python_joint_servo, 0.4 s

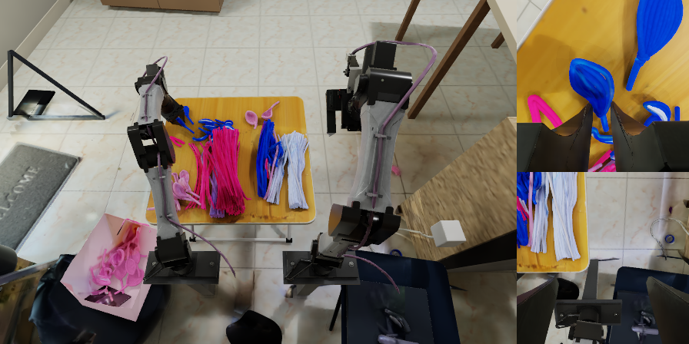R joints -11 85 112 -88 -5 -10, 273 -254 325, 49 0 -87, 1 -100 1, 87. L joints 12 151 143 -64 4 -35, 545 292 43, 32 0 -95, 68 -70 23, 17. Camera -187 -39 914, 50 2 -87, 0 -100 -2
right.servo_j([-0.184, 1.483, 1.948, -1.532, -0.086, -0.177])
right.gripper.move(0.087)
left.servo_j([0.208, 2.643, 2.503, -1.116, 0.068, -0.606])
left.gripper.move(0.017)

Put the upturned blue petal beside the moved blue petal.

left.servo_j([0.223, 2.651, 2.506, -1.120, 0.098, -0.600])
left.gripper.move(0.016)
